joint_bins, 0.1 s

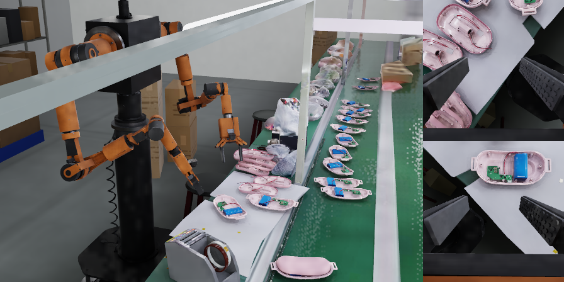R joints 104 -78 -102 -109 27 94 -19, 364 -177 102, 36 31 -88, 64 -77 -1, 73. L joints -98 -84 142 -116 -12 89 1, 417 114 107, 23 -37 -90, -84 -54 0, 72. Torso joints 30. Base. Camera 941 -1733 903, -30 89 -34, 95 32 0

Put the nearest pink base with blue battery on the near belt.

128 128 128 128 128 128 128 255 128 128 128 128 128 128 128 254 128 132 128 128
